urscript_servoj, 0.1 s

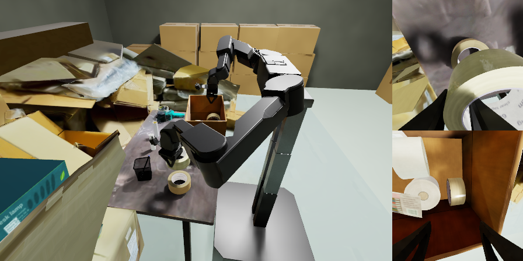R joints -95 56 119 -139 -96 -81 62, 280 -298 245, 5 -25 -97, 7 -97 25, 66. L joints 73 -52 -94 107 85 36 -71, 405 255 187, 2 -2 -100, -33 -94 1, 27. Camera 216 869 793, 11 -82 -56, -99 -14 0
servoj([-1.6503, 0.9762, 2.0838, -2.4334, -1.6708, -1.4194, 1.0837]) # right
rq_move(88) # right
servoj([1.2675, -0.9147, -1.6389, 1.8622, 1.4902, 0.6246, -1.2414]) # left
rq_move(186) # left

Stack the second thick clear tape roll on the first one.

servoj([-1.5531, 0.9788, 2.1290, -2.4245, -1.6342, -1.4192, 1.0070]) # right
rq_move(84) # right
servoj([1.2308, -0.8971, -1.6960, 1.8162, 1.4904, 0.6185, -1.1730]) # left
rq_move(254) # left
